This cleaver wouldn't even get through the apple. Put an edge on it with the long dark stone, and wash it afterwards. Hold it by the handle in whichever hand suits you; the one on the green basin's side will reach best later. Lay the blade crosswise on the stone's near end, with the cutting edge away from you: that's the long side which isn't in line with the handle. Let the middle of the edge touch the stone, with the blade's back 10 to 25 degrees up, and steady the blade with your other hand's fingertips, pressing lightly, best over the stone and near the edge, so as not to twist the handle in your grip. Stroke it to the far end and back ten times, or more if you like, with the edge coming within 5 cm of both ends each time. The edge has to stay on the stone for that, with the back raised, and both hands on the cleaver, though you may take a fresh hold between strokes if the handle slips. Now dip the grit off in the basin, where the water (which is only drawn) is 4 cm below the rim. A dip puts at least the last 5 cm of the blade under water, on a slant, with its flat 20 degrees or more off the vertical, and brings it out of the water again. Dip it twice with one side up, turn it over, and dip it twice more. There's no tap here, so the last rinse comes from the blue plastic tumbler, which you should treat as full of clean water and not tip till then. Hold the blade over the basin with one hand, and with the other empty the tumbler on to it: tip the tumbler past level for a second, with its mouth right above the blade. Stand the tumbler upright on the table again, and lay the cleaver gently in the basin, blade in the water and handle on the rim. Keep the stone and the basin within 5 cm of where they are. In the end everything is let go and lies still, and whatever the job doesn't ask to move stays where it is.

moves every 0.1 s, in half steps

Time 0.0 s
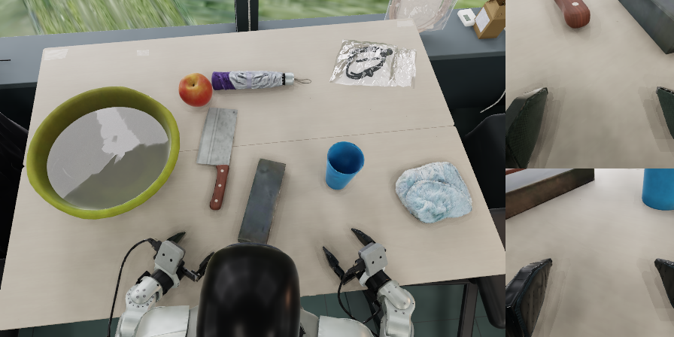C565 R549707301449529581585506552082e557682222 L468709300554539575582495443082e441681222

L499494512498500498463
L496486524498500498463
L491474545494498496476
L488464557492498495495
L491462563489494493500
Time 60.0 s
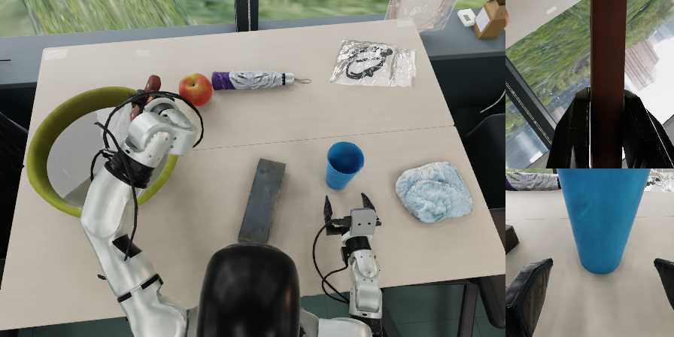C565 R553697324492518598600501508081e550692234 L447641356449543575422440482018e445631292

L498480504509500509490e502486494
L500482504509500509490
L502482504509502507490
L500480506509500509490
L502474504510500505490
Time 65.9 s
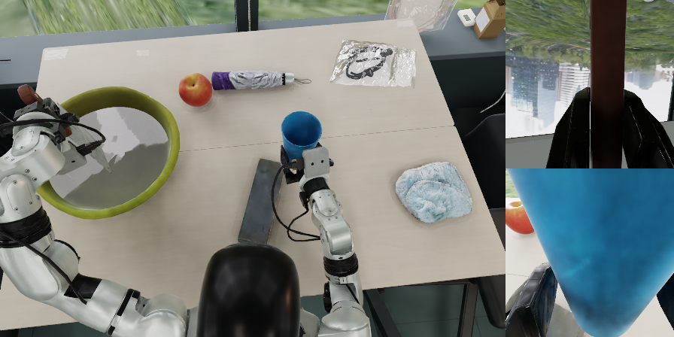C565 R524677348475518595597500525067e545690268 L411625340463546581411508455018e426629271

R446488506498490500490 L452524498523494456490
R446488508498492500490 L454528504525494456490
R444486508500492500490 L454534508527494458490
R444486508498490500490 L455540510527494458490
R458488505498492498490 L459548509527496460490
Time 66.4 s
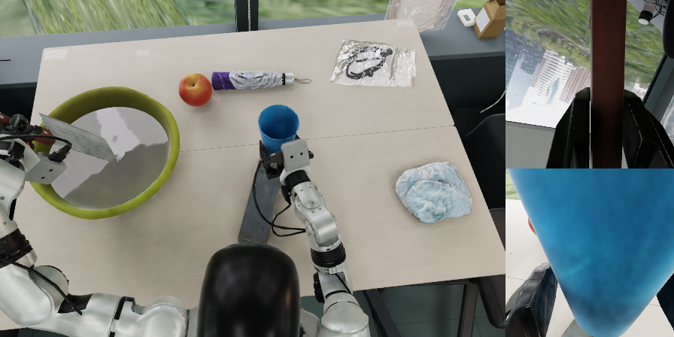C565 R511673349468518593594501533067e540687273 L395635337469544584425542450018e422635263

R466492505498494498490 L463550509527496462490
R480496504 L468556507525498466490
R490498503 L472560506524498470490
L480564506522502474490
L484568503520502476490
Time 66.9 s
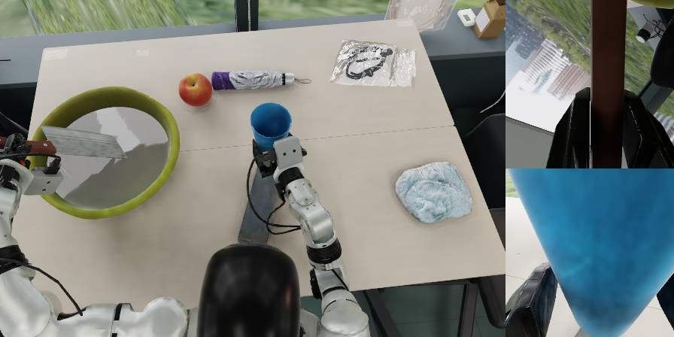C565 R508672350466519592594500535067e538686275 L387650336474540588437562453018e421637257

L486570499519502480490
L486572495517500483490
L485572493515498485490
L483574491515498485490
L488546495513498489490
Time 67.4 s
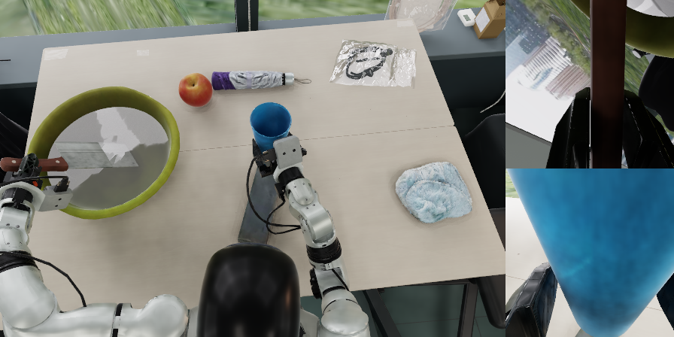C565 R508672350466519592594500535067e538686275 L385667335479537591443571458018e420638257

L490516497511498493490
L490470495506496498490
L490438495504496498490
L492418497506496500490
L494432500508498499490
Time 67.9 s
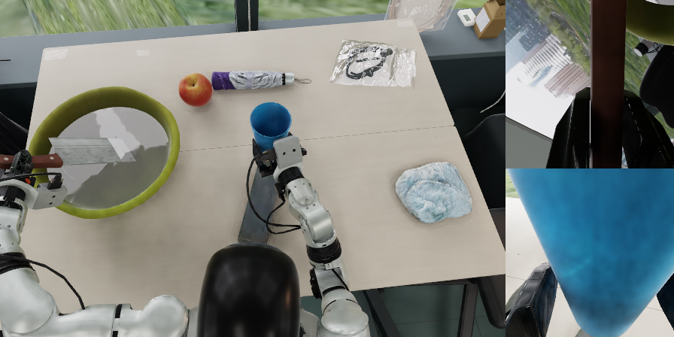C565 R508672350466519592594500535067e538686275 L384661334478536591445572458018e420638257

L496444500506500498490
L498450500506500498490
L500448504508500497490
L500454504508500497490
L500462502508500497490
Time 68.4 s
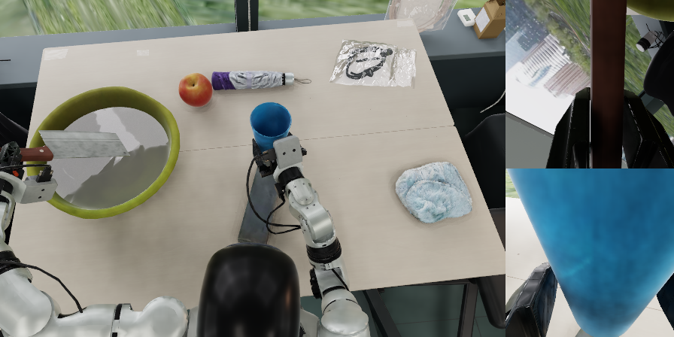C565 R508672350466519592594500535067e538686275 L383652334477537590445571457018e420637257

L500466504508502497490
L502470506508502497490
L502470504508500497490
L502470504510500495490
L506472506510502495490
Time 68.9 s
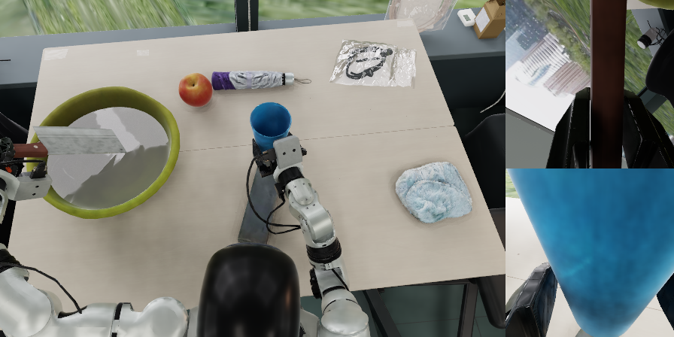C565 R508672350466519592594500535067e538686275 L383648334477536590445571457018e421637258

L504478506508502497490
L504484506508502497490
L505488508508504497490
L507488509508504495490
L507488508508504497490
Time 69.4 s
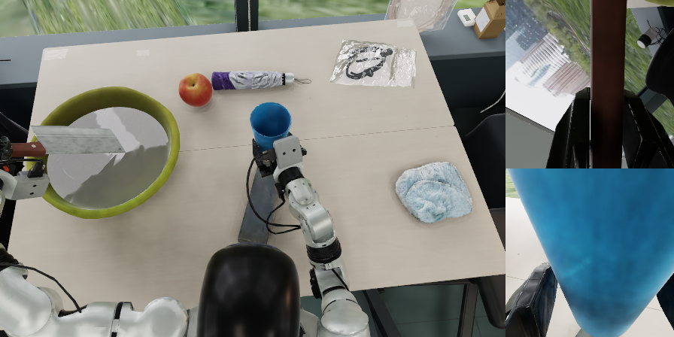C565 R508672350466519592594500535067e538686275 L383647333477537590445571457018e421637259

L507488508510502497490
L504490506508502497490
L502494504506502498490
hold
hold
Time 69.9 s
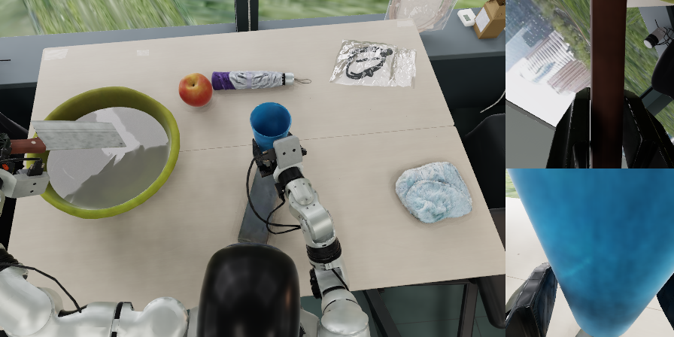C565 R508672350466519592594500535067e538686275 L383646334478533592445573460018e421637258

hold
hold
R484496499500496500490 L500528502
R470494498500494500490 L500554504500498500490
R446488496500488500490 L498576502
R431486495500486500490 L498578502502496500490
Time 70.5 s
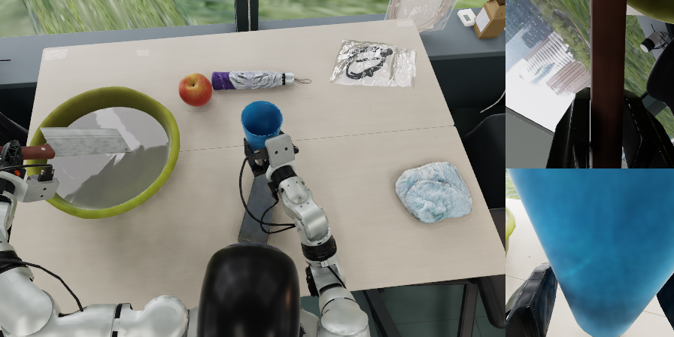C565 R501670350461518590592501539067e535685277 L384655335479534592445574460018e420638257

R421484496500482498490 L496576502
R417486496500482498490 L492576501504496502490
R421486496498484498490 L490576499504496502490
R421486496498484498490 L492548497
R422484498500484498490 L492520495
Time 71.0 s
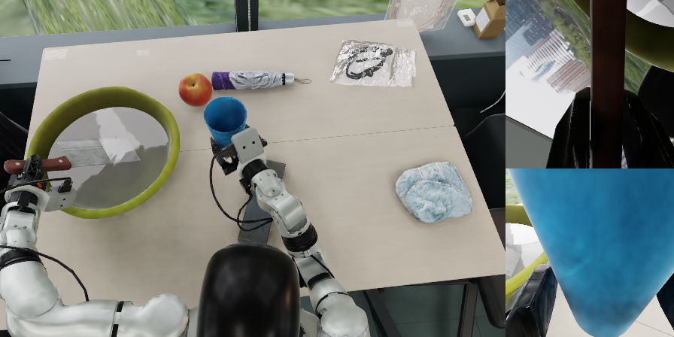C565 R483665349449518584586500552067e528680282 L384670336478532592446575461018e420639259

R422488498500484498490 L482490481511496489490
R421486496500482500490 L477480468518496475490
R421484496500482500490 L476478456523496464490
R422482498500482500490 L476480452523496460490
R420484498498482500490 L496496454517502457490
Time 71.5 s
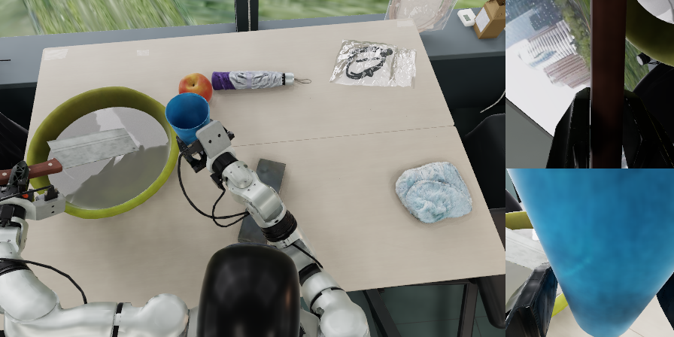C565 R466660348438518577578500563067e520673285 L382667330483523596464589472018e420639257

R422484498498484500490 L514510455510506455490
R422484498498484500490 L535526455502512454490
R424484500498484500490 L547538458496516454490
R426484504504484496490 L559548463490520455490
R430484507507484491490 L561550463490520455490
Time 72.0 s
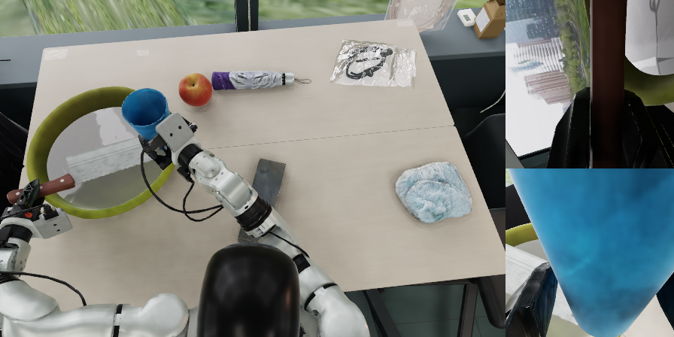C565 R447655347429519568568497573067e512662287 L390673322500526596492596474018e420639255

R459490511511492487490 L542534473493512468490
R485498515511498485490 L521516484497506482490
R510496519518502478490 L501500490
R516488519528502472490 L497500490
R522488520534504467490 L497502490
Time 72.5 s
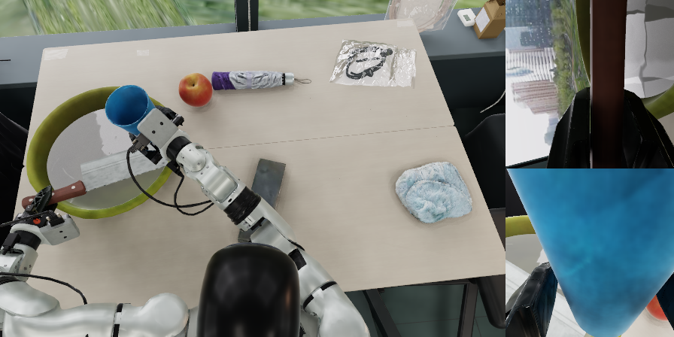C565 R444654349430521568564477573067e509654288 L394676321507528596500596472018e420639256

R524488520535504465490 L497502490
R522488518535504463490 L498500494
R520488519535504463490 L498500496
R517490517535504463490
R519494517535504465490
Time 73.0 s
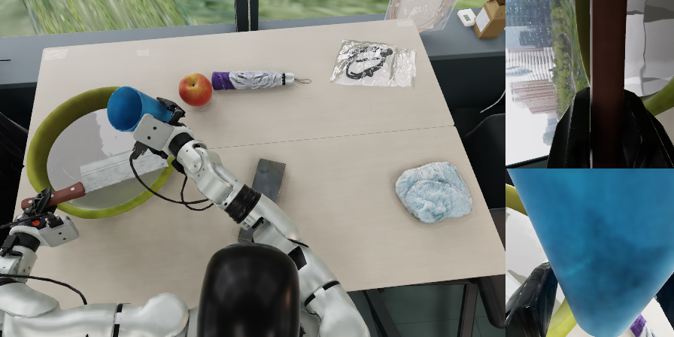C565 R448653352437521575555444562067e510652289 L394676320507528596501596472018e420639256

R517494515537504465490
R513494511537502465490
R511500511537504465490
R511500511537504465490
R509502507537504465490
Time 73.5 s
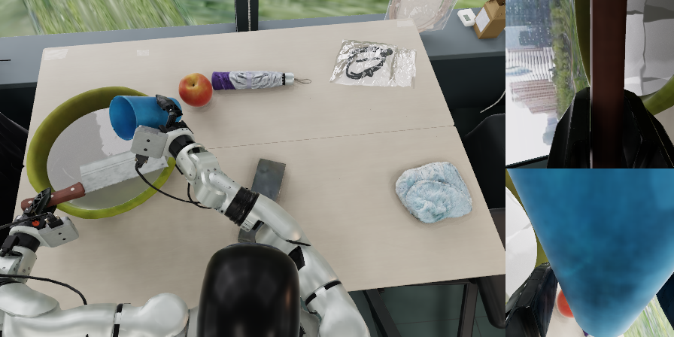C565 R449653353442516580537418543067e510652289 L394676320507528596501596472018e420639255

R509506507535504465490
R509506507536504467490
R508506505538504467490
R506506504537504465490
R502502502537504465490
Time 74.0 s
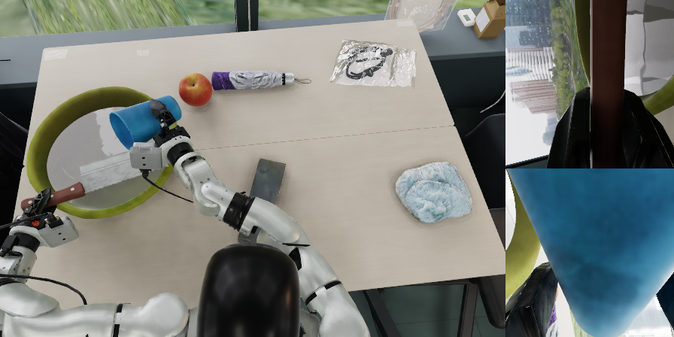C565 R448654353445509583517404522067e510653289 L394676320507528596501596472018e420639255

R502496502538504467490
R498492498538504467490
R498488496536502469490
R498486498532504471490
R500486500526504476490
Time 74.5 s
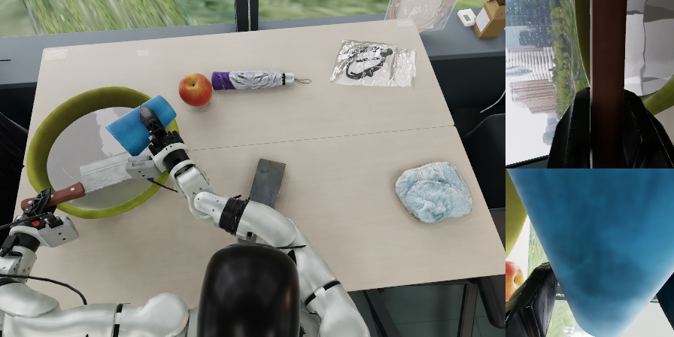C565 R446653351445500584492400495067e509653288 L394676320507528596501596472018e420639255

R500486502524504478490
R502488502524504476490
R500488500524504478490
R504490504517504487490
R509494507509504493490
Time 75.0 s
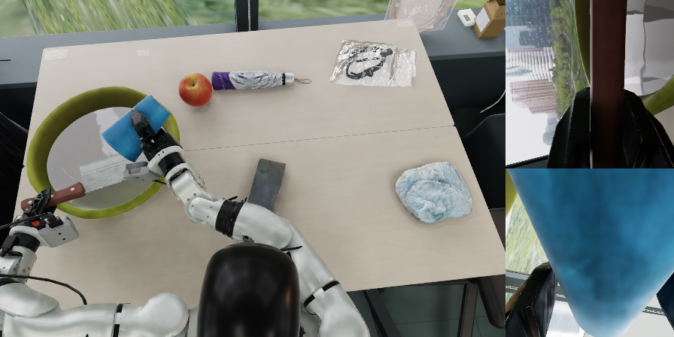C565 R444652349445496583478404481067e508652287 L394676320507528596501596472018e420639255

R511494509504504498490
R511494509
R513494511
R513494513502506502490
R511494511
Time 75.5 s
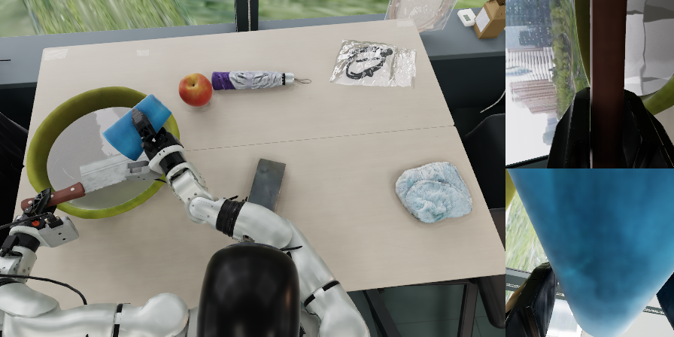C565 R445652350446496584477405480067e508652288 L394676320507528596501596472018e420639255

R507496508
hold
hold
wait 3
R500502500494500504490
R504506504487500511490
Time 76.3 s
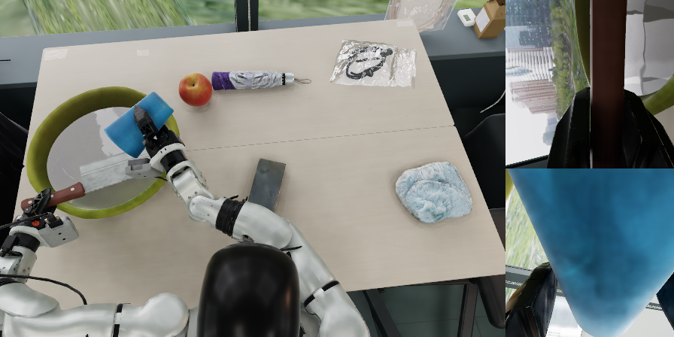C565 R446651351447495585479404481067e508652287 L394676320507528596501596472018e420639255

R507510508476500522490
R511516511468500531490
R515518517465500535490
R515518517463500535490
R513512515463500535490
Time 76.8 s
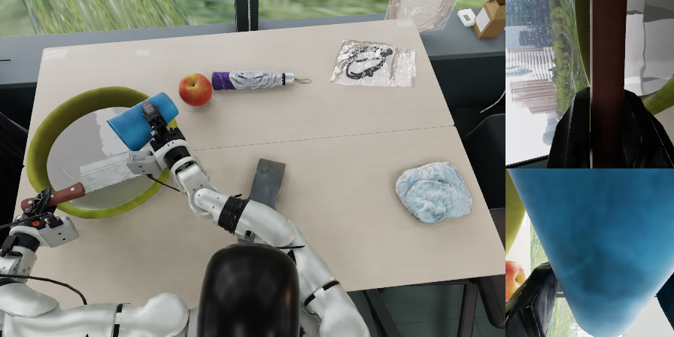C565 R447653353447502585500400502067e509653288 L394676320507528596501596472018e420639255

R513510513461500535490
R511506509461498535490
R509504507461498535490
R504498504463498537490
R506498502463498537490
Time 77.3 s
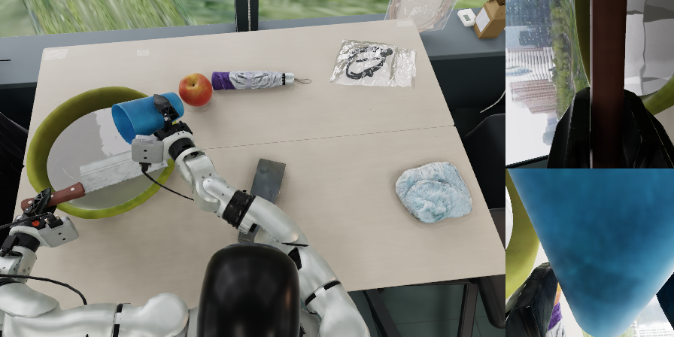C565 R450653355446511583525407528067e510653289 L394676320507528596501596472018e420639255

R516500499465500537490 L494496500498500502490
R526502496467502539490 L490492503498498504490
R542510493469506541490 L483482507501496508490
R554512492471508540490 L479474512503496512490
R565514489477510538490 L473468514505496514490
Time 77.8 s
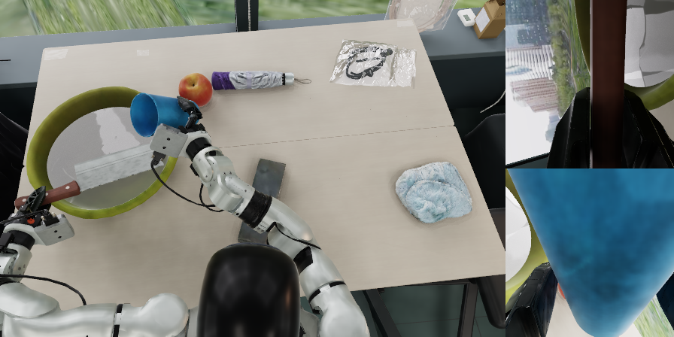C565 R459657355447516584551427546067e517660290 L391674320503529596497596471018e420639256

R567512485481512538490 L471470514503494514490
R571512484483512535490 L473474514503494516490
R569512485485512535490 L471474516505494518490
R571512486485512535490 L471482514504494520490
R569514485485512537490 L475494512502494522490
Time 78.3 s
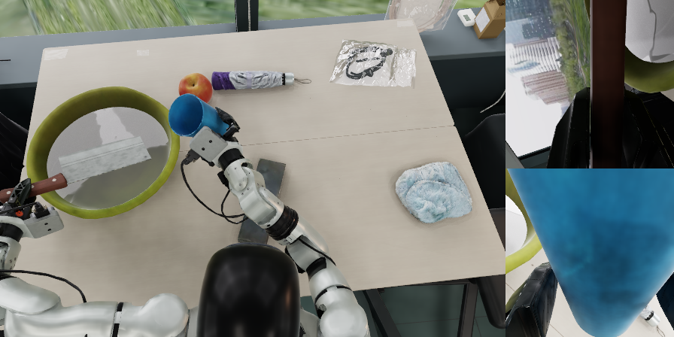C565 R476663354454516587572449547067e526673287 L385670323496528596487595471018e420640257

R571512486485512537490 L477500510502492522490
R571512486487512535490 L481506512502492522490
R573514486487512533490 L487510509504494522490
R571516486487512533490 L487514509504494522490
R571516484488512531490 L487516507504494522490
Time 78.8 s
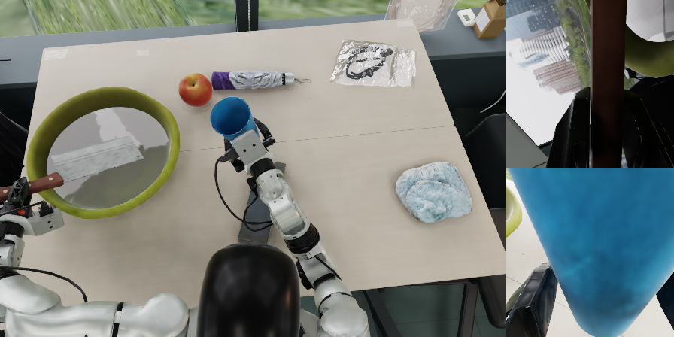C565 R494668352462517591587474541067e532682280 L381672324487525596474593472018e420640258

R569518485490512529490 L484522505500492522490
R569518485490512525490 L488524505500494520490
R567518485492510523490 L488524505499494518490
R569520485494510521490 L492520503499496512490
R569522483495510518490 L492512501501496508490
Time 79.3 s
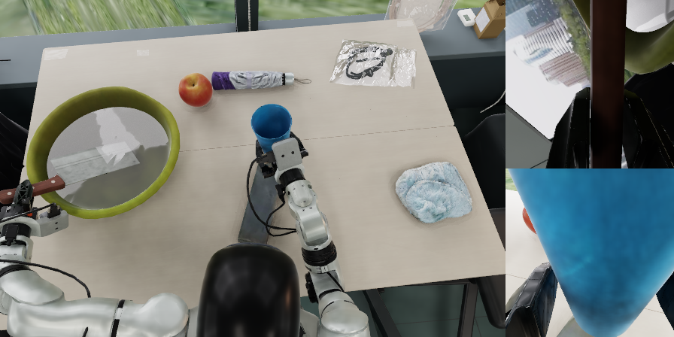C565 R512675350472519594595492530067e537688273 L379677325480524595465589470018e420641260

R567518483497508514490 L496508500502498506490
R565516483499508512490 L498510502
R565518483501508510490 L498510502
R563520483503508508490 L496508500
R565520485504508506490 L494508500
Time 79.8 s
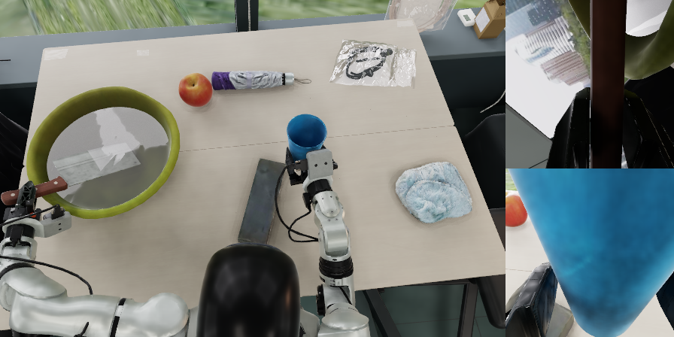C565 R529681348481520596598499520067e542691266 L379680325480523595465589471018e420642261

R563520485504508504490 L494506498
R565522485504508504490 L496506500
R565522483504508502490 L496506498
R567522485502508502490 L496508500
R565522485502508502490 L494508498
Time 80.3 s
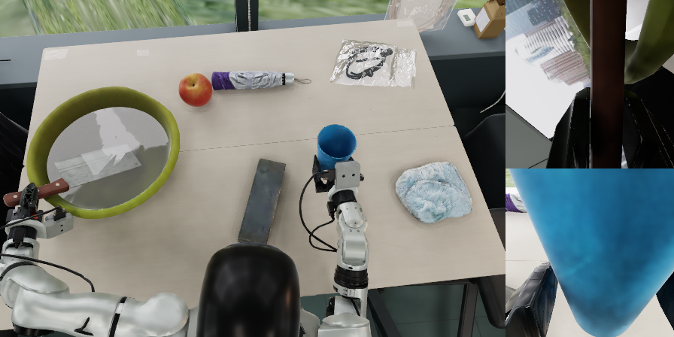C565 R546687345490520598599499510067e546693259 L380682325480523595465589471018e420643263

R539514489502504502490 L494502498
R519524490504502502490 L494502498
R506532494 L494502498
R506540494 L494504498
R502532496 L494502498
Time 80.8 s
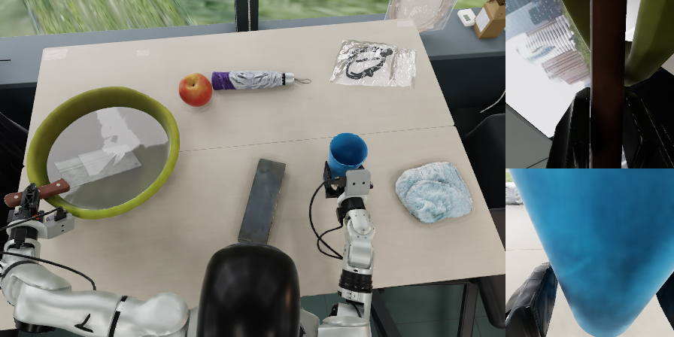C565 R552694344493519598600500507067e547693255 L379683325480522595465589472018e420644264

R498526496502498502490 L496504498
R496520494 L496504496
R496516494 L496504496
R494514494 L496504496
R492514495 L496504496
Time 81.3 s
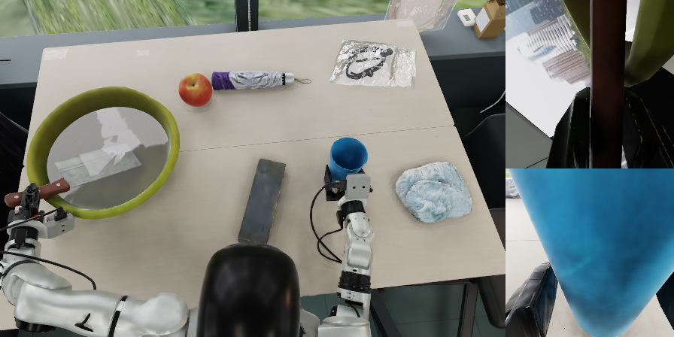C565 R553699344494519598600501506067e547694255 L379683325480522596465589472018e420644264

R490516495 L496504496
R490514497 L496504496
R488510497 L496504498
R488504495 L496504498
R488502495 L498504496
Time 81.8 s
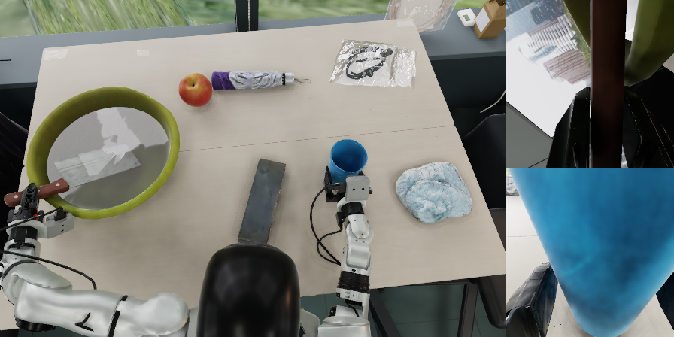C565 R554701344495518598600501505067e546694254 L379683325480521596464589472018e420644264

R488502495 L498504496
R488502495 L498504496
R488502495 L498504496
R488502495 L500504498
R492502497
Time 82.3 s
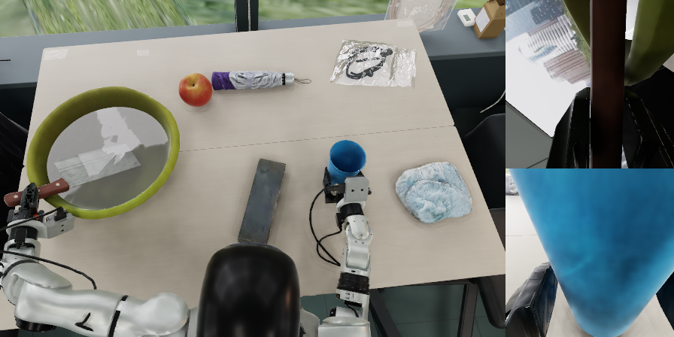C565 R553701344493518598600500507067e546694254 L379683325480521596464589472018e420644264

R496502498
hold
hold
R498502500498500500516 L496502494498500500531
R498502500500500500516 L493502492498500500531
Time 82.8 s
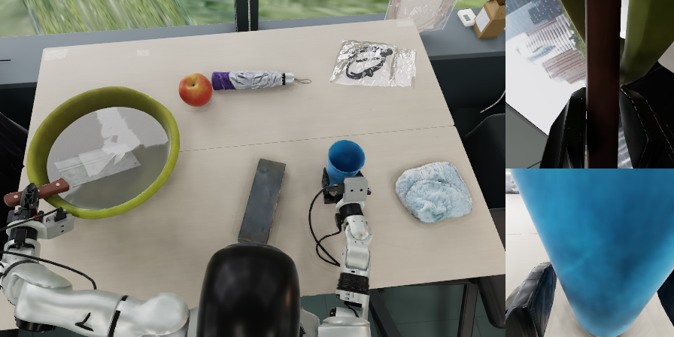C565 R552701343493519598600500507075e546694254 L378683324479523595463588470033e420645264

R500500500500500500512 L489500491500500500526
R504494502 L492494497504502498506
R506494496 L492494497506504498500
R505494490 L492492497506504498500
R506490471 L496490502506504500500
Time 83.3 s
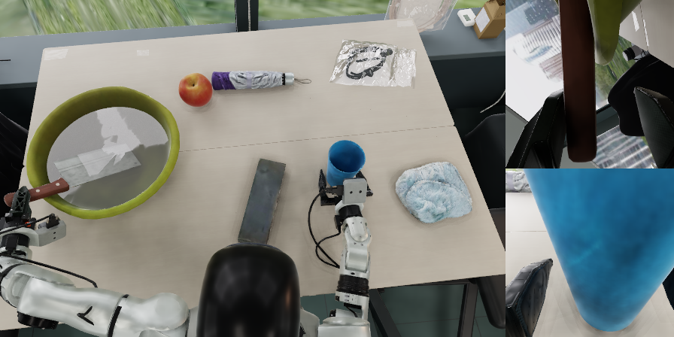C565 R552701342492519598600501508081e546694252 L375684321478524594463588469048e420646265

R507488459 L500492504
R506482445 L512494495
R505478441 L521496482
R505482459 L521500484
R502484480 L526506480
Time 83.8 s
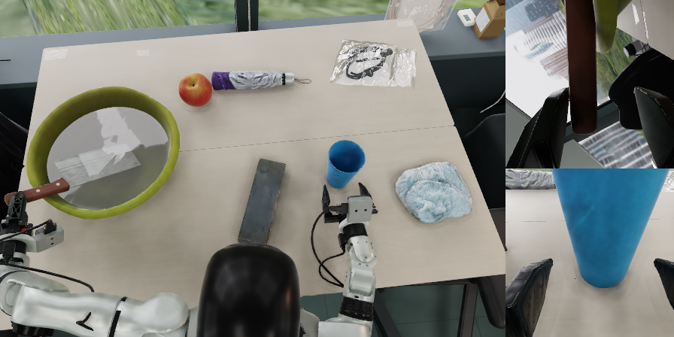C565 R552699331492519598600501508081e546695242 L375682317477523594463588469048e420644262

R503490490 L530506480502506498500
R505496488 L530502474
R505498490 L531504482502506496500
R505498492 L527504486
R506498494 L524502494502504498500
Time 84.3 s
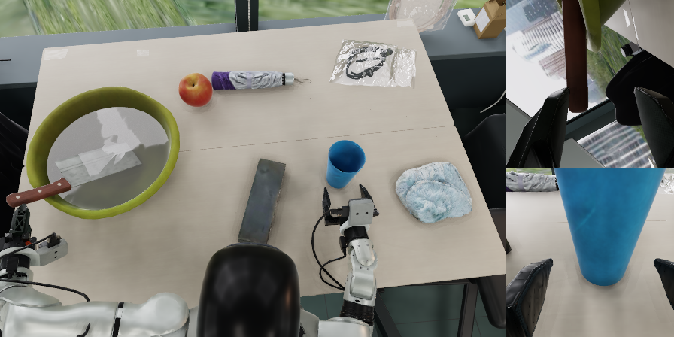C565 R552698330492518598600501508081e546694241 L378683311476524594464588469049e420640256

R506498494 L524498498504506498500
R504498494 L522498498504506498500
R503500492 L522498496504506498500
R504500494 L522498498504506498500
R504500496 L518498503504506498500
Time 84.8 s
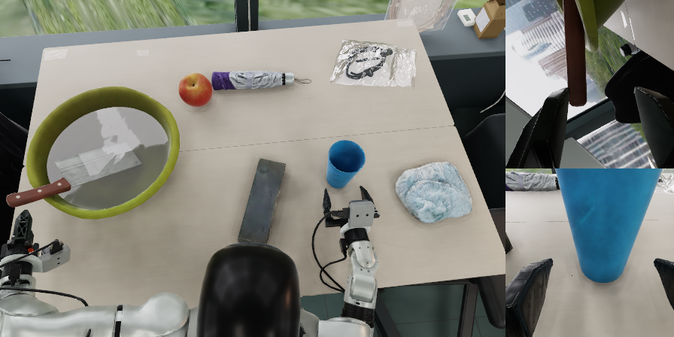C565 R553698329492518598600501508081e546694240 L380683308476524594464588469049e420638253

R504500498 L515498509504506498500
R504500498 L513498511504506498500
R504500498 L513498511504506498500
R504500498 L513498511504506498500
L513498511504504498500
L511498509
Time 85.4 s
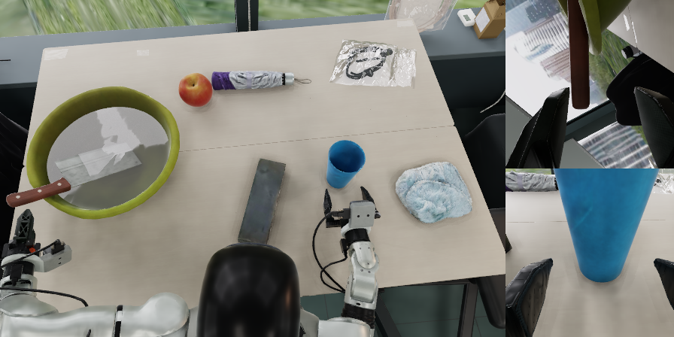C565 R553698328493518598600501507081e546694239 L381683308478523595464588470049e420638253

L506500506e501498510
Le501498510
L500494506
L501488510506500500500
hold
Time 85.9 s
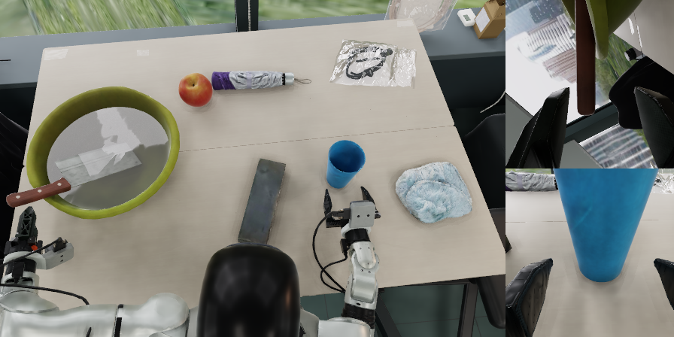C565 R553698328493518598600501507081e546694239 L382682310479522595464589472049e420638254

L498504494
L500502496
hold
hold
hold
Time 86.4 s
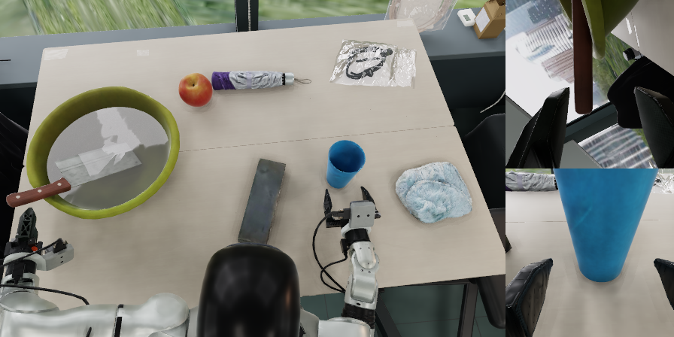C565 R553698328493518598600501507081e546694239 L382683309479523595464589471049e420638254

hold
hold
hold
hold
hold
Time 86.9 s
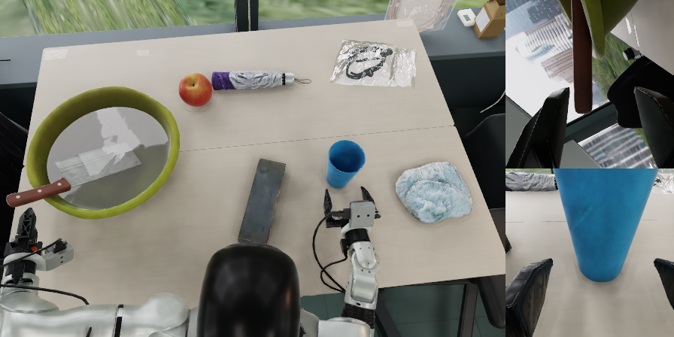C565 R553698328493518598600501507081e546694239 L382683309479523595464589471049e420638254

hold
hold
hold
hold
hold
